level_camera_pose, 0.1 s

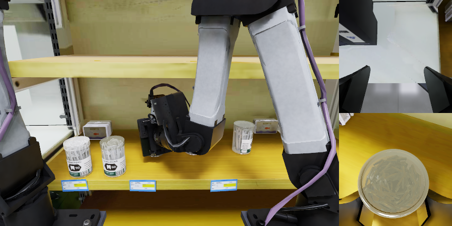R -50 271 540, -39 29 87, 91 -2 41, 56. L -499 68 436, 0 56 83, 100 0 0, 87. Camera 298, 0 30 95, 100 1 0
R488568385461529587591498541056 L375517359500556583600500500087

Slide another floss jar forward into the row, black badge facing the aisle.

R496566379489528595599496513044
